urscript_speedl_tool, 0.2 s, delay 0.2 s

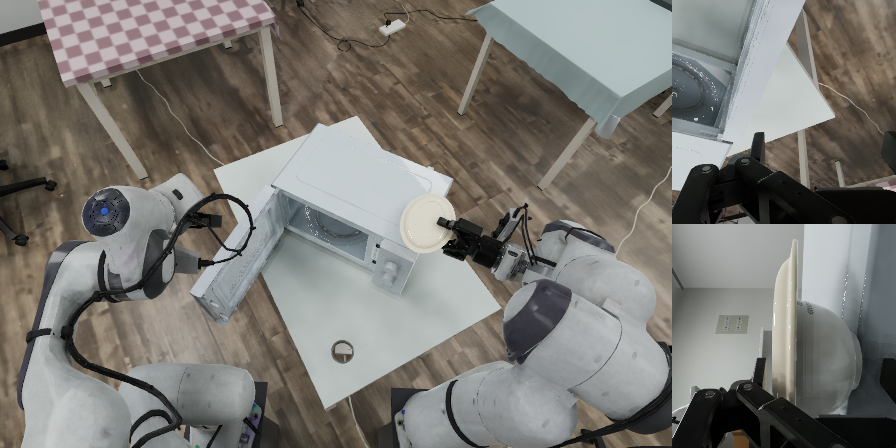R 265 891 505, -89 1 46, 1 100 0, 86. L -307 784 463, 4 88 48, -100 0 7, 88. Camera 1177, 1 86 50, 100 -2 0

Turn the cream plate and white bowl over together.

speedl(in_tool([-0.002, -0.001, 0.001, 0.00, 0.00, 0.00]), a=5) # right
rq_move(7) # right
speedl(in_tool([0.000, 0.000, 0.000, 0.00, 0.00, 0.00]), a=5) # left
rq_move(1) # left
